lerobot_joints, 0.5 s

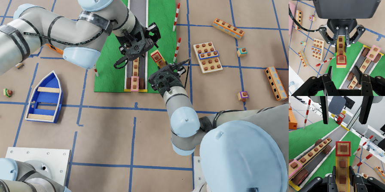R joints 112 -77 149 -224 -100 -26, 428 -105 176, 87 17 -47, 40 -80 45, 31. L joints -113 -91 -107 -50 73 127, 438 -47 269, 18 -42 -89, -40 79 -45, 55. Camera -4 -44 900, 39 1 -92, 5 -100 1
{"right_j1.pos": 112.1, "right_j2.pos": -76.6, "right_j3.pos": 149.4, "right_j4.pos": -224.2, "right_j5.pos": -99.9, "right_j6.pos": -26.2, "right_grip.pos": 36, "left_j1.pos": -113.2, "left_j2.pos": -91.3, "left_j3.pos": -107.5, "left_j4.pos": -50.4, "left_j5.pos": 72.7, "left_j6.pos": 126.6, "left_grip.pos": 63}

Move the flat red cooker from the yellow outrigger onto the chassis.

{"right_j1.pos": 112.1, "right_j2.pos": -76.6, "right_j3.pos": 149.4, "right_j4.pos": -224.2, "right_j5.pos": -99.9, "right_j6.pos": -26.1, "right_grip.pos": 0, "left_j1.pos": -114.3, "left_j2.pos": -93.9, "left_j3.pos": -108.2, "left_j4.pos": -46.9, "left_j5.pos": 73.1, "left_j6.pos": 125.6, "left_grip.pos": 63}
